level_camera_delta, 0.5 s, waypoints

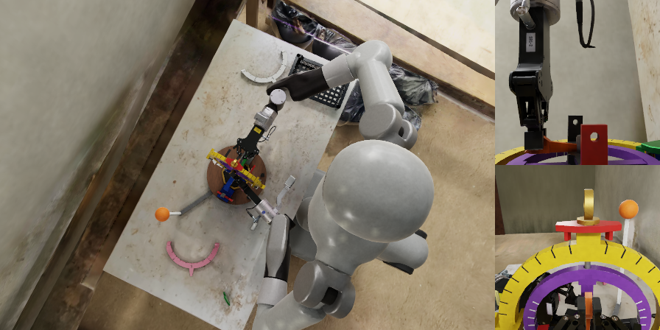R -29 1184 179, -53 -2 -85, -85 0 53, 7. L -51 1232 125, -68 0 73, -1 100 -1, 18. Camera 1434, 0 99 13, 100 0 0

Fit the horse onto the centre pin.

R500511499500500500493 L499500500499501500482
